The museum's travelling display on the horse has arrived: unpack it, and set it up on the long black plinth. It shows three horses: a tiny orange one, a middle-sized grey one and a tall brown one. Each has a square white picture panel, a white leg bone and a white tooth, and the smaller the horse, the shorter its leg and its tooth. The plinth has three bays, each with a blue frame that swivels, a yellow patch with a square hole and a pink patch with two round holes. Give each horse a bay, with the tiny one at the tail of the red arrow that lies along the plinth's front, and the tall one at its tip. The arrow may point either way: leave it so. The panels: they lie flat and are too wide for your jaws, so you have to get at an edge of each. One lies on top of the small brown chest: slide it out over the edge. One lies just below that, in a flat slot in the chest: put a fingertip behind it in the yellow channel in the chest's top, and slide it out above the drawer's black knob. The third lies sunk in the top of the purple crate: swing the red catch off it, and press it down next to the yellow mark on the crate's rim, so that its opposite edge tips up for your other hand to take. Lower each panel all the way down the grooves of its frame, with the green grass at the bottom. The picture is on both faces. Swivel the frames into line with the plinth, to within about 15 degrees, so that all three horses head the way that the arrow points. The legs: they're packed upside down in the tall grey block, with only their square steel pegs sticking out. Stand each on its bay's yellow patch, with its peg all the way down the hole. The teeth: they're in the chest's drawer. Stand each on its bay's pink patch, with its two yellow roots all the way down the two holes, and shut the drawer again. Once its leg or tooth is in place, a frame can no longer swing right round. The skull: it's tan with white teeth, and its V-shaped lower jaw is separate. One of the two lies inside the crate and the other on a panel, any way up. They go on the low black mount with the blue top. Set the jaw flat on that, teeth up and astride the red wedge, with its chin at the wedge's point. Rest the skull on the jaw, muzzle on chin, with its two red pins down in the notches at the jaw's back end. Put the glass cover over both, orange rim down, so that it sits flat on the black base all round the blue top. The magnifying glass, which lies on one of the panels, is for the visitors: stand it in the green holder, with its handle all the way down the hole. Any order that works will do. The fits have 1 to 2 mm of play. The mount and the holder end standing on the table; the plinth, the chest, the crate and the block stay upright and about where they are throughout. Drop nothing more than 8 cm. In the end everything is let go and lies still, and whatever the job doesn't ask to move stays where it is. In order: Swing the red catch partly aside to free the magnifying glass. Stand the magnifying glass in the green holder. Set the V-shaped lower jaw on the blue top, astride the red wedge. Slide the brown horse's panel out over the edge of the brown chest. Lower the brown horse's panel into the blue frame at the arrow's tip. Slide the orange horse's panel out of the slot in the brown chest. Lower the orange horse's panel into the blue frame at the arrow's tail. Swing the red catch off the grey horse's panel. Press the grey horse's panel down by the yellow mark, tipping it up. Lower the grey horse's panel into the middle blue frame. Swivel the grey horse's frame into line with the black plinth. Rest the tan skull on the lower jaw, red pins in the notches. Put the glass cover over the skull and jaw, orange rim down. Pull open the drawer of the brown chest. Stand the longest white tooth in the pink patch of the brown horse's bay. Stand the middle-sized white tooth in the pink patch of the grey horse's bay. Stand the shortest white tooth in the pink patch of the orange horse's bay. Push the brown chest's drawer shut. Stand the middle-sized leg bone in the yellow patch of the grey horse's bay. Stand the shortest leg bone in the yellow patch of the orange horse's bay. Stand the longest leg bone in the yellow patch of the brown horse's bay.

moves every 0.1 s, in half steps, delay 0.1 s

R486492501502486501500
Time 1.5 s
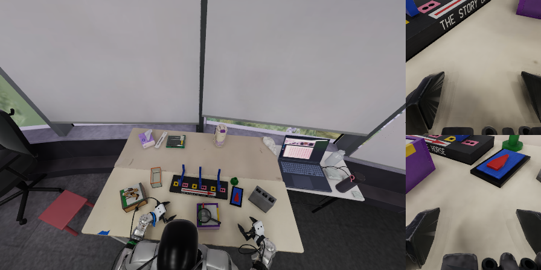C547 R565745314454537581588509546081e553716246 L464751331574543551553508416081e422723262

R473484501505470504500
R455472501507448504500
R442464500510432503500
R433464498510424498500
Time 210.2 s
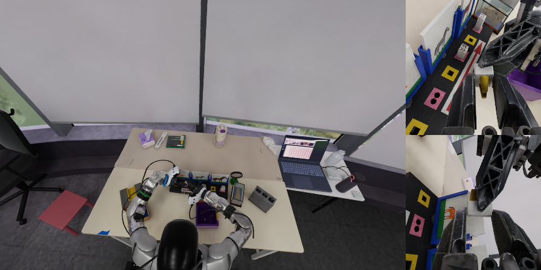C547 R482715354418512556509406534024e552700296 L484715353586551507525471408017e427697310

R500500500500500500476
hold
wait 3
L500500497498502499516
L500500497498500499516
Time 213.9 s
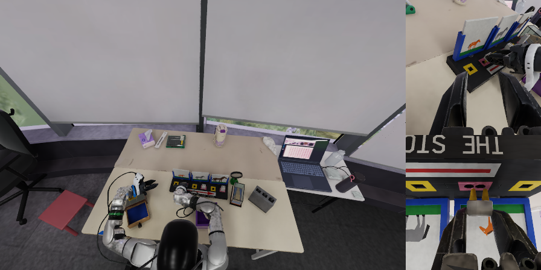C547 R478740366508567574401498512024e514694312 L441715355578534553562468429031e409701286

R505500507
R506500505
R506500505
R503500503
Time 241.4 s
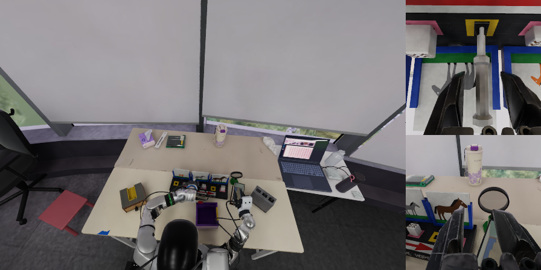C547 R555709342492511599600506507030e536730273 L493736367510565575401501512039e446700315

R610526476486570501507 L499470452
R609526474486570501505 L498460456
R607528473484570500500 L499472470
R607530473484570500500 L501488483
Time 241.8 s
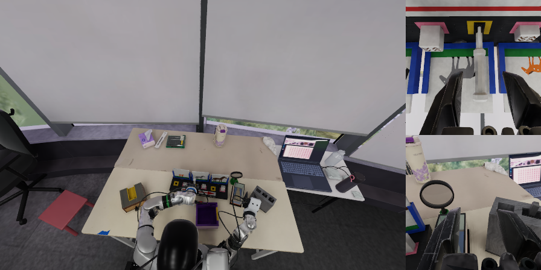C547 R575712339534518592594505465038e534730275 L493731361510566575401500513041e443700315

R586526476486556501500 L502498494
R567522480487544500500
R537514487491524498500
R516508493496510499500
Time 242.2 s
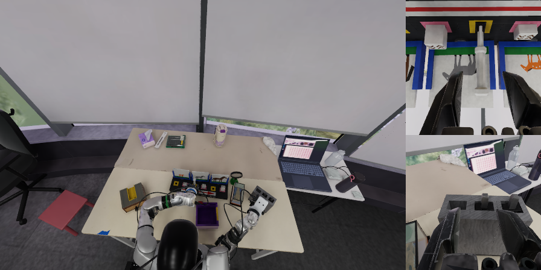C547 R588716336559524577579503438038e533728280 L493730359510566575401501513041e443700315

R504502498
hold
hold
hold
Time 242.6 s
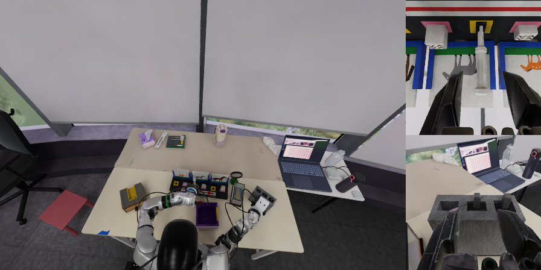C547 R591717335563525574576501435038e533728281 L493730359510566574401501513041e442700315

hold
R513508516 L505490488503510497500
R525512532 L510482479506518492500
R533514541 L520466462514534483500
R534514540 L527454450518544479500
R520510525 L528444440524548478496
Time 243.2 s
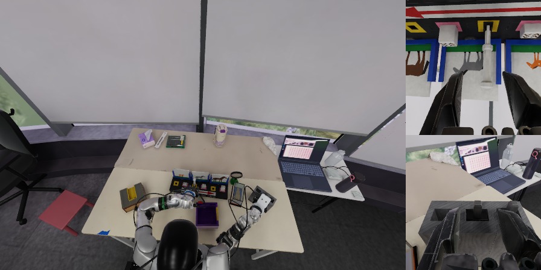C547 R595719340563526573575500434038e535726284 L494727355524563574403506525041e438700314

R508504512 L530444431525548480500
R500498503501500498462 L523454439521538484500
R500494503501500498462 L517464452516530487500
R499472502501500498476 L509478474509516492500
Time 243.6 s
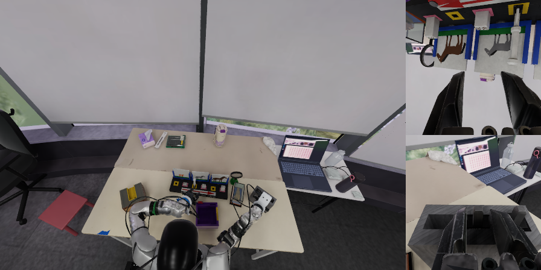C547 R597720342563526573575500434016e536725285 L498719344549550572414512550038e430699311

R500450500501500498492 L503490490505506497500
R497426500501500498492
R497416500500500500492
R496424499
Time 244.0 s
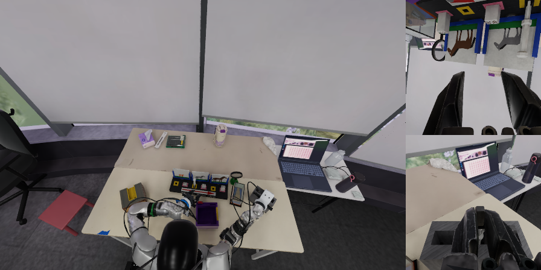C547 R598710342564525573575501434009e539722288 L499717342553546571417512554038e429699310

R496438499
R494468500
R497490500
R480494517499490502492
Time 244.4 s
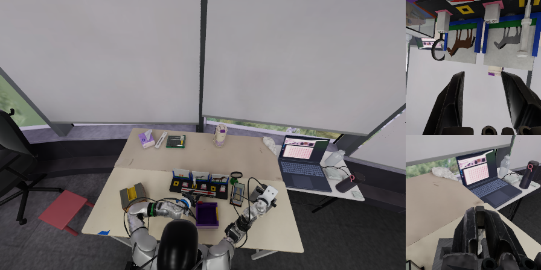C547 R597700342564525573575501434009e545715291 L499717342553546571417512554038e429699310

R467482532500480500492
R441472557500464497492
R422470576500452497492
R404472581497446500492
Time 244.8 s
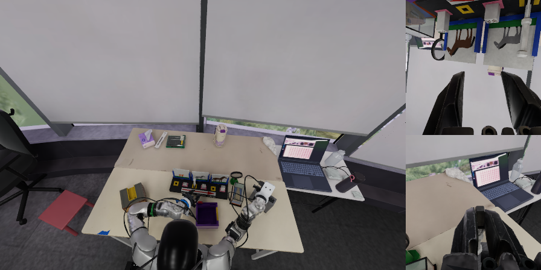C547 R591696348553524581583500445009e546713293 L499717342553546571417512554038e429699310

R398474576496444502492
R392484568495444503492
R387490562495444503492
R382496552493442505492
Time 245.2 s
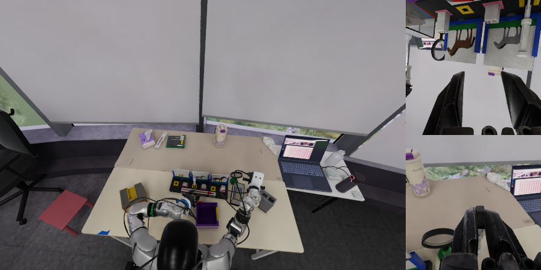C547 R573692361524526594597500476009e546708296 L499717342553546571417512554038e429699310

R380498542492442506492
R378504530491442508492
R377508521491442511492
R379516510488444514492
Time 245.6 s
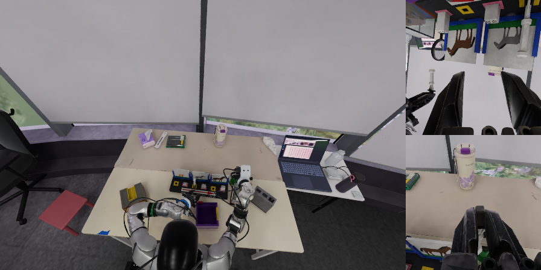C547 R552692368489531594599502511009e546705299 L499717342553546571417512554038e429699310

R378522501487444515492
R378526488484444518492
R381530480483444520492
R387534469481444523492
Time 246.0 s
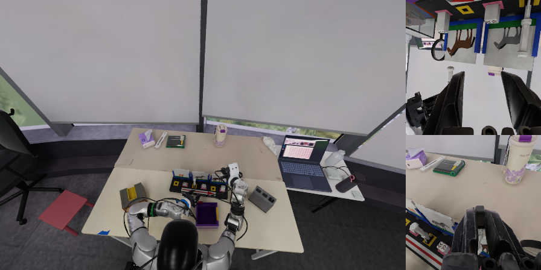C547 R531697368456537582590513542009e544705300 L499717342553546571417512554038e429699310

R392536460478446526492
R401542453475450529492
R408544448474452530492
R431536454478462529492
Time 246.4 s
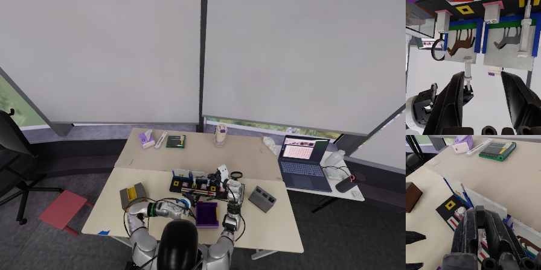C547 R512705361428539558569533564009e542707301 L499717342553546571417512554038e429699310

R447526463482472524492
R471510478491484516492
R487498491498492509492
R496492499
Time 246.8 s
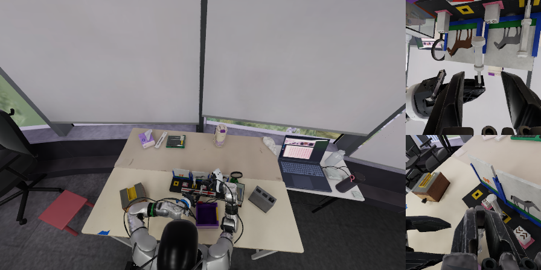C547 R504710355417536542555546569009e540710299 L499717342553546571417512554038e429699310

R497492500
R497490500
R497490500
R499492502
R499492502
R500496500
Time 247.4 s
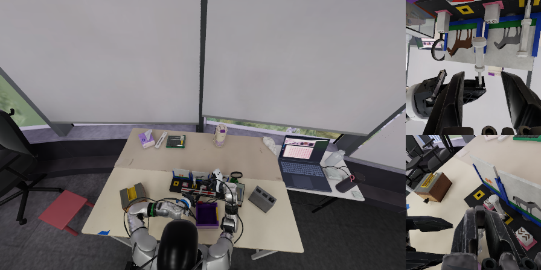C547 R504710355416534541554547570009e540711299 L499717342553546571417512554038e429699310

hold
hold
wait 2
L514510517497500497491
L528518535495500496491
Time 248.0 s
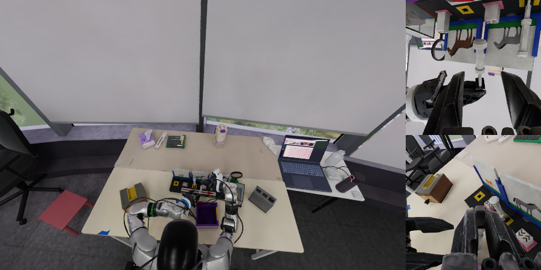C547 R504710355415534541553547570009e540710299 L499717342553546571417512554038e429699310

L531526547497498497495
L529524549
L517514533
L507504516
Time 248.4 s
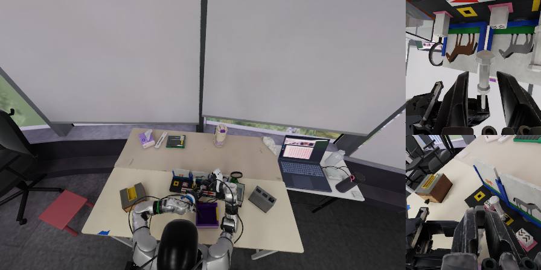C547 R504710355415534541553547570009e540711299 L505721348554547569417515554029e434701312

L500496506503500500471
L503494503503500500471
L503494503503500500487
L500494503503500500492
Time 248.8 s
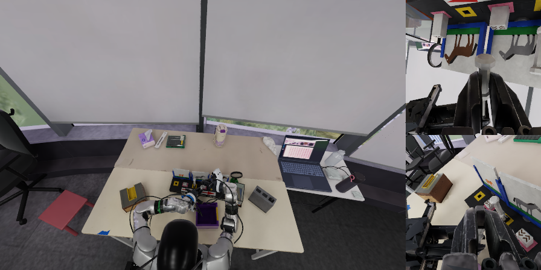C547 R504710355415533542553547571009e540711299 L506722349554547570417515554009e435701312

L500494503501500498492
L502496501501500498492
L500496503
L500496503
L500496503
L500496503
L500496503
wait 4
R500500500499500502515
R500500500499500502515
R499500502500500500511
L501504496
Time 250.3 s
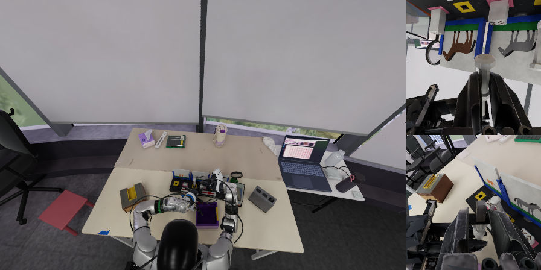C547 R504709354415533541553548571021e540711299 L506721350554546571417515554009e435701312

L501504496
L501504496
L501504496
R522490490 L501504496
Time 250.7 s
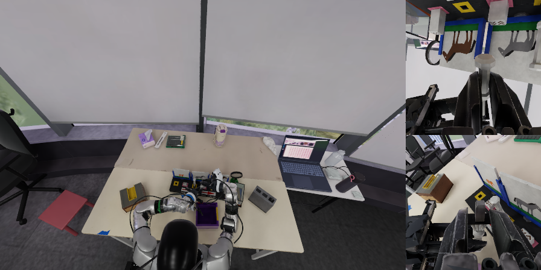C547 R504710355415533541553548570022e540710299 L505721350554546571417515554009e435701312

R544482479 L500504497
R557474470 L500504497
R556470469 L498504499
R534478479 L483502499493496489492
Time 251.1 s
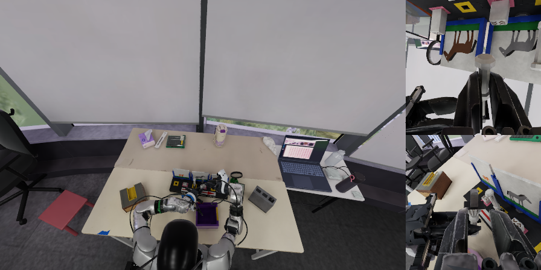C547 R512707351416535542554547570022e545709297 L506721350554545571417515554009e434702312

R512486489 L466500500488494477492
R501494496 L443492502482488456492
R503494497 L435484502480486441492
R503496497e512496492 L432476503477482431492
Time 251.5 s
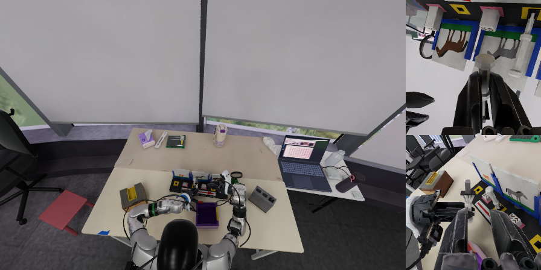C547 R514706350416534541553547570022e548707296 L498723350557543570418533547009e427704306

R503496497e512496492 L435470505478482427492
L439470506477482422492
L438472508475480421492
L445474509474478420492
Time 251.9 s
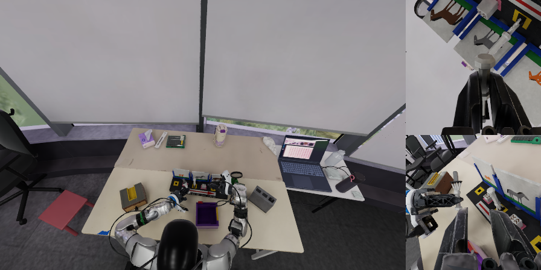C547 R514705349415533541553547571022e549707295 L487722350564530571433567531009e417707294

L447478510472478421492
L453484512471478420492
L454490514469478419492
L460494516469478419492
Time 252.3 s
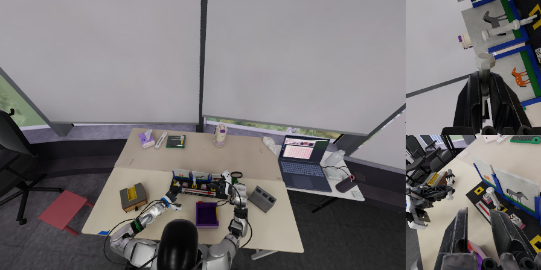C547 R514705349415533541553547570022e549707295 L477718351564509577477597507009e414711284

L463498519469478419492
L469502518468478417492
L473508519467478419492
L479512522467480419492
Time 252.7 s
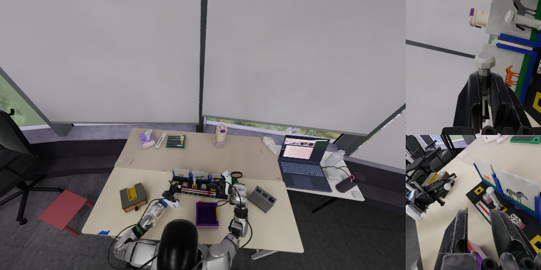C547 R514705349415533541553547570022e549707295 L471718355552495585528595489009e418718279

Re511494493 L479514524467480419492
Re511494493 L484518528467482419492
L485522530467482419492
L489524535468482420492
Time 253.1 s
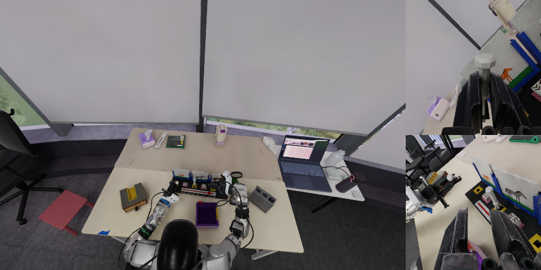C547 R515705349415534541553547570022e550706294 L467720361535490593572566480009e427725278

L492522538470482422492
L493526542470482424492
L494530544470484427492
L498538533479490448492
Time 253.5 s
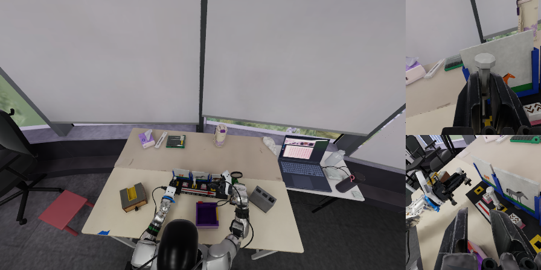C547 R514705349415533541553547570022e550706294 L465722367520494598595526482009e437729279

L502546520485496469492
L508530506496500486492
L514508499501504493492
L518494497503506497492
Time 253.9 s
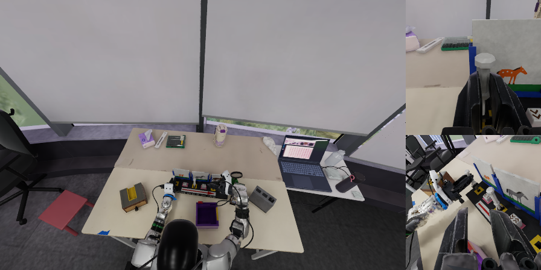C547 R514705349415533541553547570022e550706294 L462730372511501599599500489009e443730282

L520492496503506500492
L520492496503506500492
L520492496503506500492
L517494496
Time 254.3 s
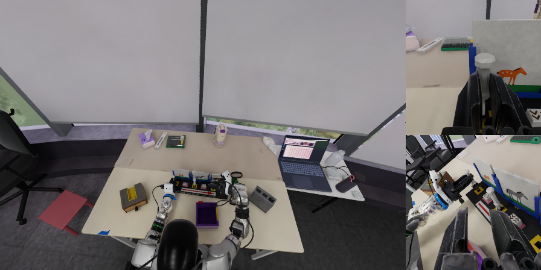C547 R514705349415533541553547570022e550706294 L462730372511501599599500489009e443730282

L513496498
L507498498
hold
hold
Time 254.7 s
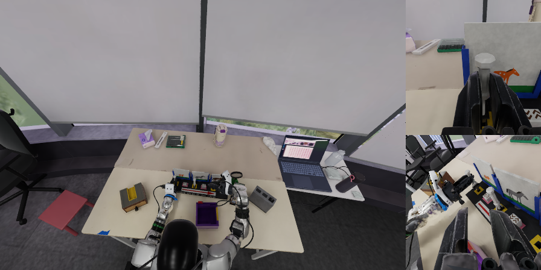C547 R514705349415533541553547570022e550706294 L464729372513500599599500487009e443730282

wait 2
L500506500
L501512498
L500520500
L500524500
